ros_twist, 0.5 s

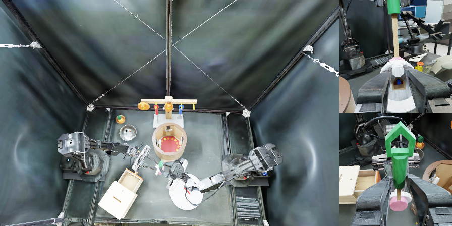R -48 15 335, 44 83 -35, 88 -47 0, 18. L -28 49 232, -48 -87 14, -88 48 -3, 16. Camera -204 -17 1252, 44 0 -90, 3 -100 1

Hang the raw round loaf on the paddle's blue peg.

right_twist: {linear: {x: -0.001, y: 0.000, z: -0.001}, angular: {x: 0.00, y: 0.00, z: 0.01}}
right_gripper: {position: 0.000}
left_twist: {linear: {x: 0.004, y: 0.000, z: -0.001}, angular: {x: 0.00, y: 0.00, z: 0.01}}
left_gripper: {position: 0.038}
